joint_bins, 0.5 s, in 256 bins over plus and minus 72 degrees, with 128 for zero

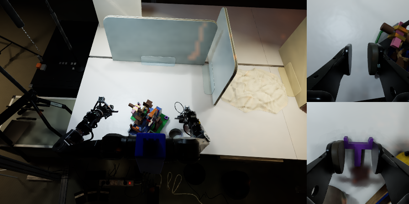R joints 29 27 -37 49 45 -7 -47, 346 -240 15, 25 0 -97, -1 -100 0, 39. L joints -7 -68 24 110 -77 19 31, 320 271 238, 67 -19 -71, -9 -98 17, 24. Camera -200 -13 1278, 48 1 -88, 4 -100 1

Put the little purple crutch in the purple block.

126 134 130 145 130 121 119 79 128 128 128 128 128 128 128 73
